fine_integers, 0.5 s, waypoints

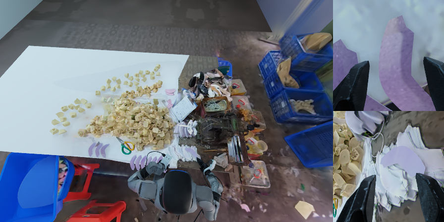R 208 -187 63, 80 42 -43, -13 -57 -81, 37. L 168 64 12, 35 -23 -91, -55 -84 0, 49. Camera 56 53 1109, 46 3 -89, 8 -100 0
20760,-18661,6305,-20530,6620,-9525,3733,16838,6420,1220,28256,-8417,6280,4857

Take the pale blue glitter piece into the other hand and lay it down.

20812,-17097,6755,-22982,2274,-11532,3658,16746,6515,1425,28259,-8548,6181,2406
